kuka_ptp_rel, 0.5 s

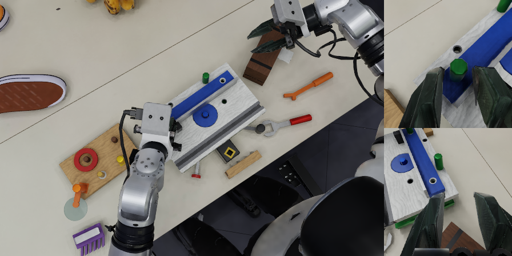R joints -69 -73 49 30 55 16 70, 359 -185 161, 37 76 -53, 90 -43 0, 29. L joints -57 53 -26 -13 -76 67 5, 348 61 116, 55 -54 -63, -70 -71 0, 27. Camera 164 128 771, 20 -15 -97, -59 -81 1

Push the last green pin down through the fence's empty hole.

R: PTP_REL {A1 1.88, A2 -3.33, A3 -1.30, A4 -15.08, A5 5.60, A6 9.95, A7 -14.75}
R: GRIP(36.6)
L: PTP_REL {A1 -0.06, A2 4.01, A3 4.25, A4 -2.67, A5 -6.26, A6 3.47, A7 1.78}
L: GRIP(31.4)
